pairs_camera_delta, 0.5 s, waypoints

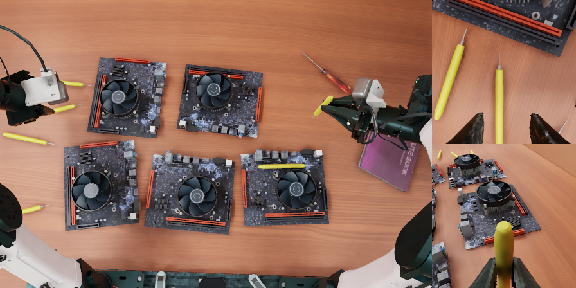R 235 -79 744, -86 -30 42, 41 -88 23, 10. L -381 -90 805, 26 4 97, 25 96 -10, 33. Camera 863, 1 -21 -98

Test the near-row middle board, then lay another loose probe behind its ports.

R: position x=+0 y=+0 z=+0 rotation rx=+0.1 ry=-0.1 rz=+0.0 grip=-10 | L: position x=-47 y=-10 z=+6 rotation rx=+1.3 ry=-0.3 rz=-0.7 grip=+1
